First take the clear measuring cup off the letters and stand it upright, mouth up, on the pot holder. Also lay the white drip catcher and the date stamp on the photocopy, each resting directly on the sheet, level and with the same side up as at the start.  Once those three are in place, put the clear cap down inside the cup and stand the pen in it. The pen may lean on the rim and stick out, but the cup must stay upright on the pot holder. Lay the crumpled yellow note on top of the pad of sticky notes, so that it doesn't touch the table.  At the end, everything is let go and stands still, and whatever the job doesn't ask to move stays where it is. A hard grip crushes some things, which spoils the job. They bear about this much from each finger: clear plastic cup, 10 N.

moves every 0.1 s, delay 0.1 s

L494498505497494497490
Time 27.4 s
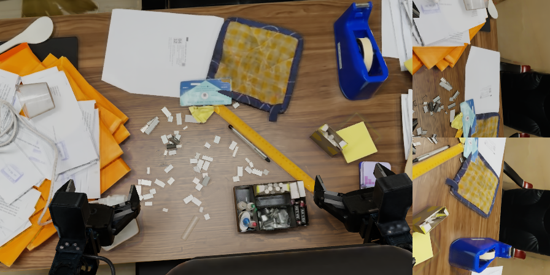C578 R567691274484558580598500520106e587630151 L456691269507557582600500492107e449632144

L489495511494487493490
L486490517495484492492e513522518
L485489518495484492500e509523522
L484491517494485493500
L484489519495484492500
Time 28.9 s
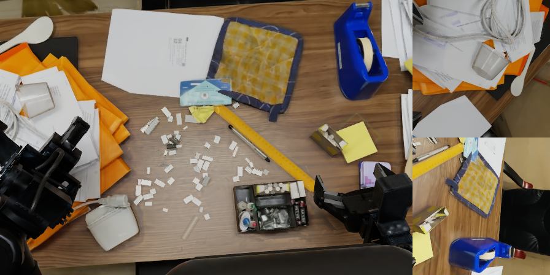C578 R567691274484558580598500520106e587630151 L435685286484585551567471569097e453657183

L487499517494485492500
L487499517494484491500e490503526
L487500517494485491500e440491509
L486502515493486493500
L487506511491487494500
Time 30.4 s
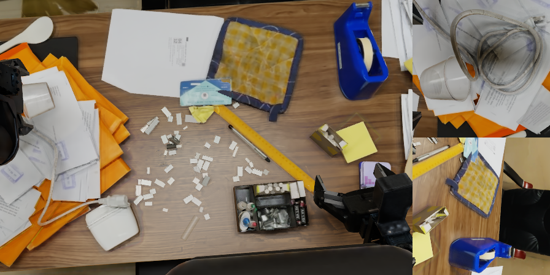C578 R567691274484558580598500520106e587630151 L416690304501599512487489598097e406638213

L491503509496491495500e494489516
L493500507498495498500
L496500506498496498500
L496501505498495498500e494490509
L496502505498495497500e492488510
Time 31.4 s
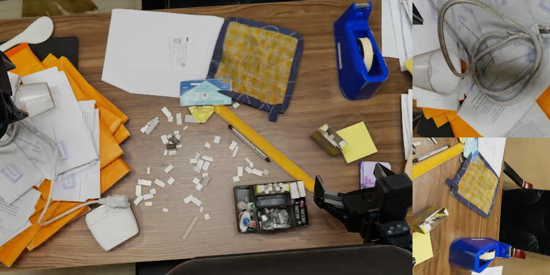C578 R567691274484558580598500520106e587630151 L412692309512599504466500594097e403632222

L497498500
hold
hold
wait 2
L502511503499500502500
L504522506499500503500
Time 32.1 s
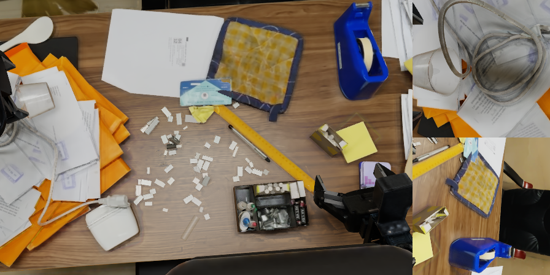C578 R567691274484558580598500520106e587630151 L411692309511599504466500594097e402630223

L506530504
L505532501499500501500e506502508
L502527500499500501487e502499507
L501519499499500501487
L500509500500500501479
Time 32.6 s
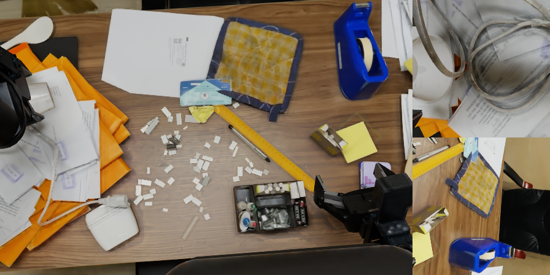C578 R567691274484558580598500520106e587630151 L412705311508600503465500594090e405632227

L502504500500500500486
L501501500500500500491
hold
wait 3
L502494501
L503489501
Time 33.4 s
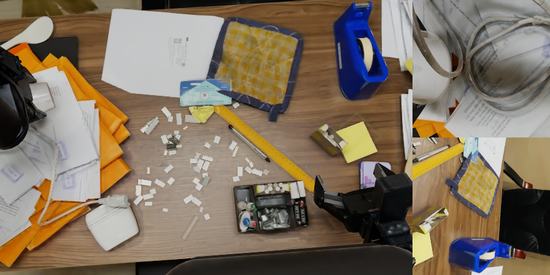C578 R567691274484558580598500520106e587630151 L413707311508600503465500594074e406632227

L506477503
L506469504e489484505
L507466506e488481507
L506467505
L505480503
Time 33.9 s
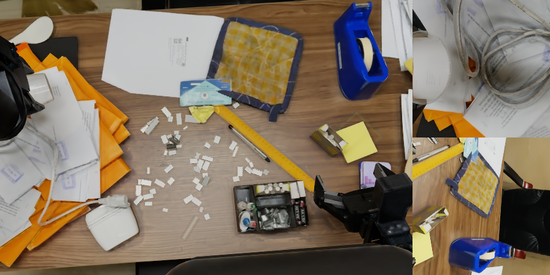C578 R567691274484558580598500520106e587630151 L416695312508600503465500594074e403628228

L501493502
hold
hold
L510501501503505502500
L521503502506509505500
L529506502508513506500
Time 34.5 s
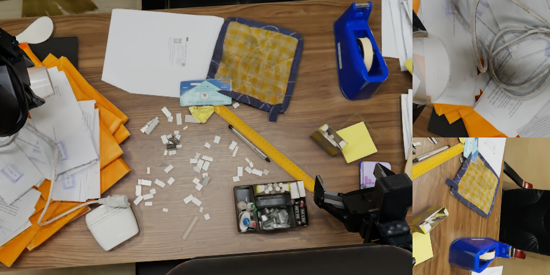C578 R567691274484558580598500520106e587630151 L419691314505600506469496595074e402627229

L532508501508515507500e500500500
L532507501509515507500e500499501
L530505502509515508500
L530505503509515507500
L532506502509516507500
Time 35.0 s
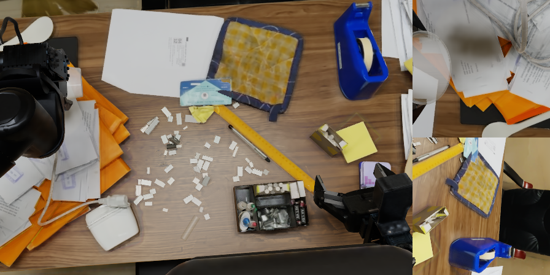C578 R567691274484558580598500520106e587630151 L433694316495597522495478597074e403628229

L532505502509515507500
L533506502509515507500
L533505503510515507500
L532506502509515507500
L532506502509516507500
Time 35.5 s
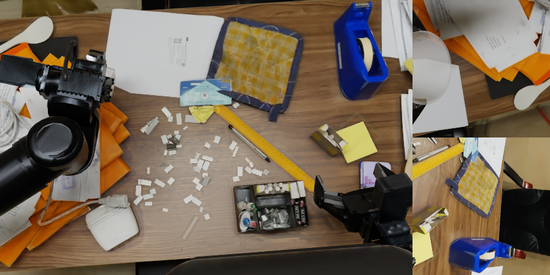C578 R567691274484558580598500520106e587630151 L448696319489591540524463590074e407631230

L532506503509516507500
L531506502509515507500
L531506502509514507500e512511500
L531506502509515507500e513512500
L531508501509515507500
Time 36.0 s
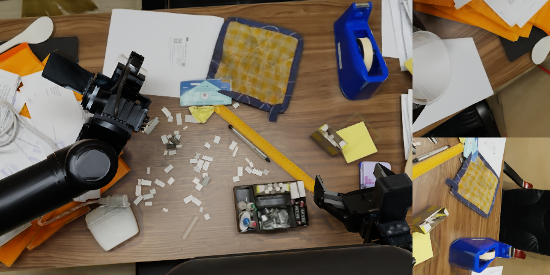C578 R567691274484558580598500520106e587630151 L463698322491581558552454572074e411635232

L530508501509514508500
L531508501509514508500
L532506503509515507500
L531506503509515507500
L530505503509515507500
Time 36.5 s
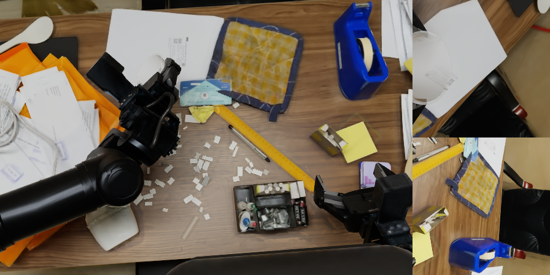C578 R567691274484558580598500520106e587630151 L479701324497569573574453547074e417639234

L530506503509515508500
L530506503510514508500e515508502
L531505503510514508500e515508502
L530507502508514507500
L530507502508515507500
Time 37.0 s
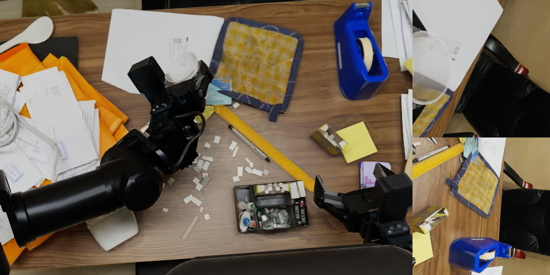C578 R567691274484558580598500520106e587630151 L494702327509555583589459518074e424642236

L529505504510515508500
L530506503510514508500
L530506503509514508500
L531505503509515508500
L530506505510515508500e519505503
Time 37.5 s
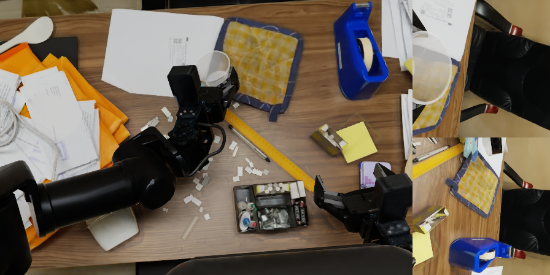C578 R567691274484558580598500520106e587630151 L509705329524544587595472487074e432643241

L529507504510514507500e521506502
L527510503509513507500
L528511502509514508500
L525512504509513507500
L521512503508512506500
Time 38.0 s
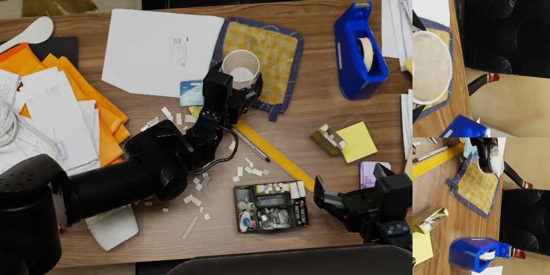C578 R567691274484558580598500520106e587630151 L524709331542533585591489459074e442645243

L515512502506509505500
L508511502504505503500
L504511501
L502512499
L502510498500501501500
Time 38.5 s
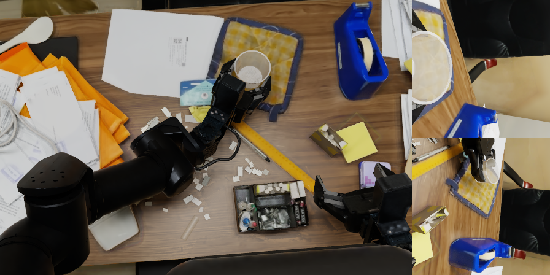C578 R567691274484558580598500520106e587630151 L529714332549529582586498449074e452646244

L502508499
L502508499
L502508499500501500500
L502508499
L500505500
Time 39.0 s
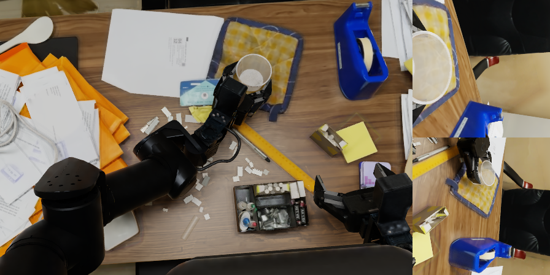C578 R567691274484558580598500520106e587630151 L530718332550529581585499448074e457647243

L501503499
hold
hold
hold
hold
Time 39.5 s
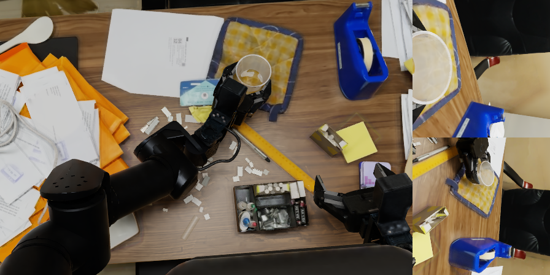C578 R567691274484558580598500520106e587629151 L530719332550529581585500448074e459648243

R508504493499499500500 L501500499500500500522
R515509486498499500500 L500500499500500500522
R522514480496499499500e528482494 L500500499500500500516
R523514478496498499500e535479496 L500500500500500501505
R524514477496497497500 L493493492
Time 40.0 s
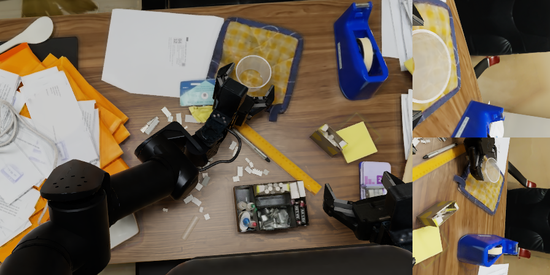C578 R572694270483560578598501521106e592625150 L531719332550529581585499448095e457648243

R523515476496498498500 L488486483
R523515477496498499500e520481497 L484481479500499500500
R524515477496498499500e522481499 L485479477498498499500
R524514477496497498500 L484481475496495500500
R523514477496498499500 L481483476495493500500
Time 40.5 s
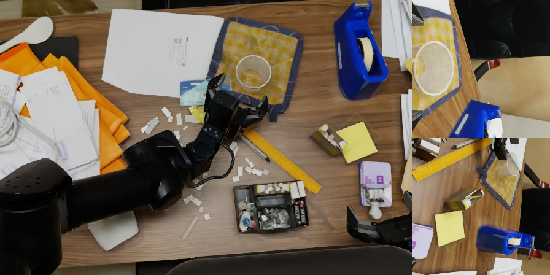C578 R584700260481564574597500525106e602617148 L524712323547532583587499451095e440646242

R521512480496499499500 L481486475494493499511e469497487
R519511483497499499500 L478489475494492500511e472498484
R513507488 L477492474494491500508
R510506491498499499500e508494501 L478494473494491500500
R505503495e508495502 L476497474494491500500
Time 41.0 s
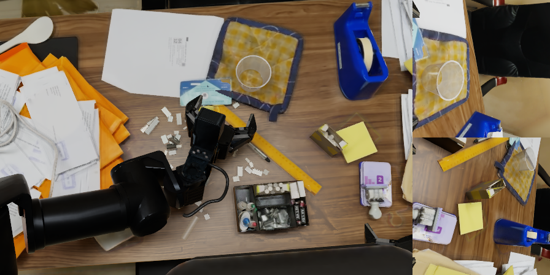C578 R592705252480567571596500527106e605612147 L514706310534539585594495465107e426643236

R503501498 L475498474494492500500
L474500474493492500500
L475501474493492500500
L475501474494492500500
L475500474494491500500e484498479
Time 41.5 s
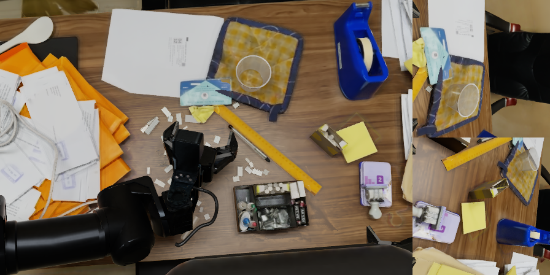C578 R593706252480568570596500528106e606611148 L502705298521548585598492481107e417641229

L474501473493491500500e484498478
L474500474493491500500
L474500475493491501500
L475499475494491500500
L475499474494492500500
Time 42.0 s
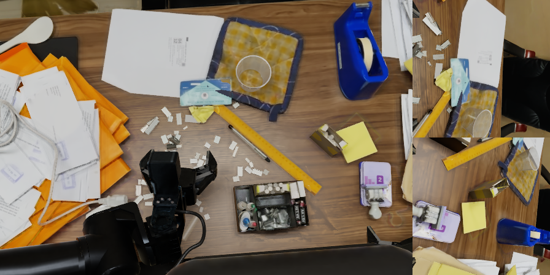C578 R593706252480568570596500528106e606611148 L489705285507557582600491498107e410639220

L474500474493492500500
L474500474493491500500
L474500474494491501500e488493479
L475502473494492501500e489494478
L475502472494491500500
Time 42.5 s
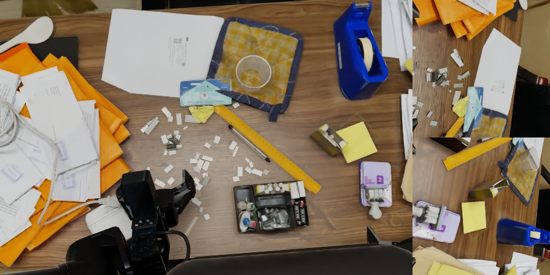C578 R593706252480568570596500528106e606611148 L476705271494566575599492515107e404636211

L476503472493491500500
L478505471493491500500
L480507470494491500500
L481509468493492501500
L483512468493492501500e498499478
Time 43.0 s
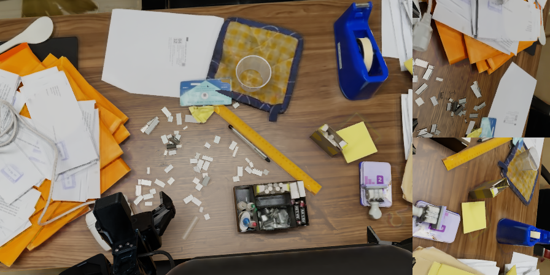C578 R593706252480568570596500528106e606611148 L466707259484573567595493530107e401633204

L485513468493491500500e500501476
L487514469494491500500
L491512474495493500500
L494510480496495501500
L497506488497497501500
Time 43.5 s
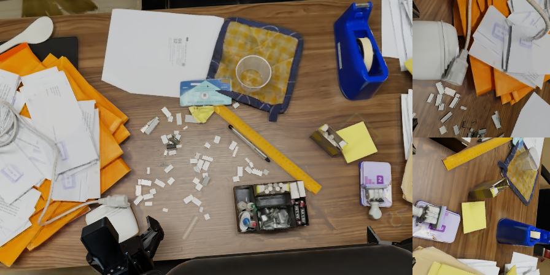C578 R593706252480568570596500528106e606611148 L460713245475579557590497544107e401633196

L498505490498498500500e502501488
L497505490498497500500e502500486
L496505489498497500500
L498504492
L498503494499498500500
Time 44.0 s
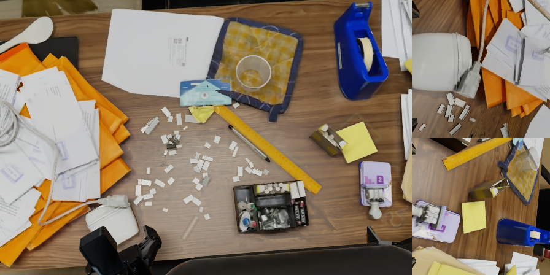C578 R593706252480568570596500528106e606611148 L459715240472580553588499548107e402634191

L499503494
L498503493498498500500
L498504493e502500489
L499503495e502500488
L499501497
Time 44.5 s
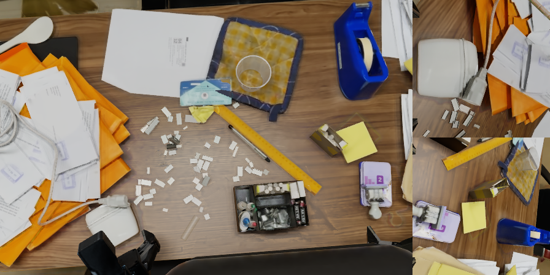C578 R593706252480568570596500528106e606611148 L458717237471581551587499550107e403634189

hold
hold
hold
L498509506499499500500
L495519512
L493524517
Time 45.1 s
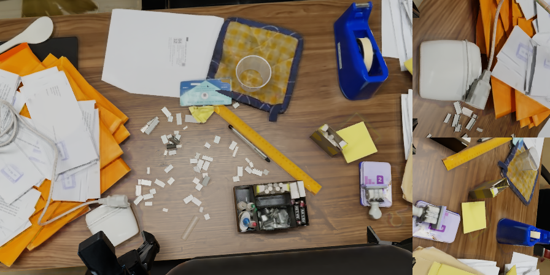C578 R593706252480568570596500528106e606611148 L457720237471582549586500550107e404635188

L492525519
L493521516
L494515513e506505498
L497507507500500500470e504503496
L498503501499499500470
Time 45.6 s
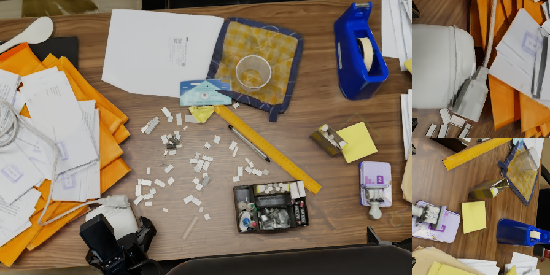C578 R593706252480568570596500528106e606611148 L454729245471582550586500550104e406638189

L500501499499499500477
L500501499500500500490
L500501499500500500490
L500501499499500500490
L502501490
L505501482
L508494473
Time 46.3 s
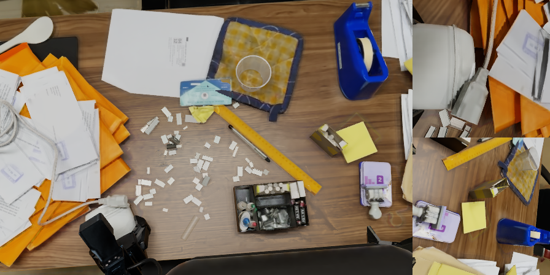C578 R593706252480568570596500528106e606611148 L454730243471582549586500551088e407638188

L509487471
L507470480
L503457491e486482490
L501452499e484480491
L500455498
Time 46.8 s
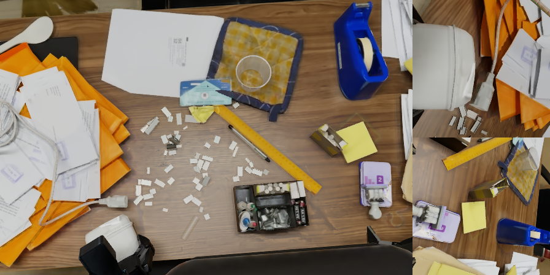C578 R593706252480568570596500528106e606611148 L458717234471582549586501551088e404634184

L500473499
L501490501
hold
hold
hold
R501511504502505500460 L500498514
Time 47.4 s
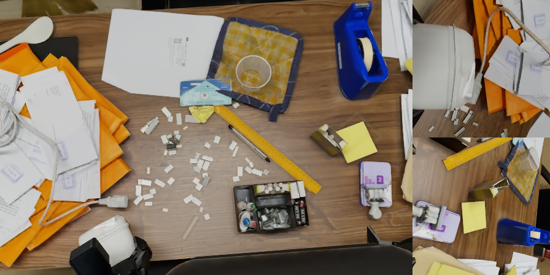C578 R593706252480568570596500528106e606612148 L458708234471583548586500551088e401630183

R502521507503509501460 L501496526
R500528510504512502460 L502494538502501500490
R501528514505512501473 L503495540
R500527518505512501486e490530515 L503496541e506509506
R500524522504512501494e495529518 L504496541502501500490e508510505
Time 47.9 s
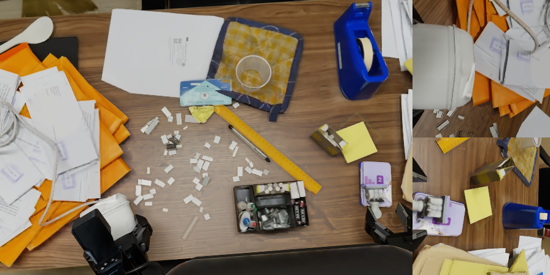C578 R595717255492564577599500510055e599622150 L458707247471583548587501549088e401632188

R497517520503506501500 L502497539
R497511518 L502498539
R499505510500500500465e510506510 L502498542502501499490
R499501505500500500465e513500506 L503498542
R498500502500499500476 L502499541502501500490e512513512
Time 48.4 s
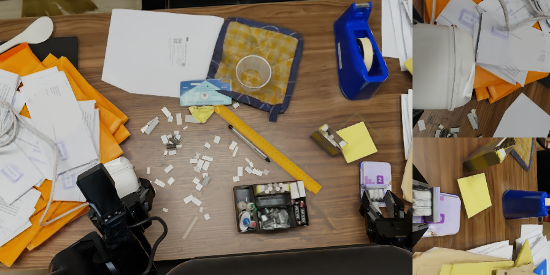C578 R595723262499562579600500502038e599630156 L459707264473583549588501548088e404637194

R497500500500500500485 L503499541e514514511
R496489502500500500485 L502501539501500500490
R493478505500500500485e510489496 L502501540
R492468508e512485494 L502500539501501500490
R490465507 L502500537
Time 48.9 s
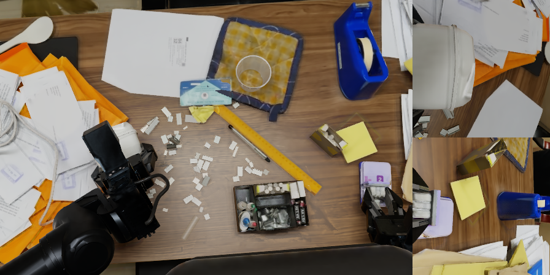C578 R594718263499562579600500501034e602627156 L459708282473582550589501546088e410642202

R492473505 L502499527e510507511
R496487503 L503500528501501499490e512508511
R499497500 L503502533
L501502539
L502501540501501500490
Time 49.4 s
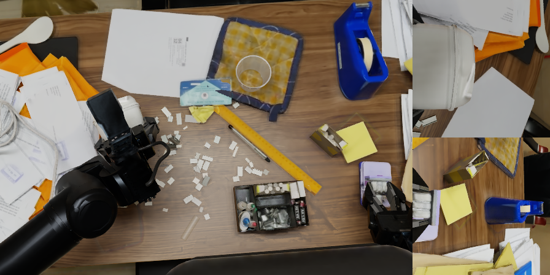C578 R591710265499562579600500502034e605624154 L460710297474582551589500545088e415646210

L503501540
L503502540
L504503539501501500490
L504504538
L503504538501501500490e521503523
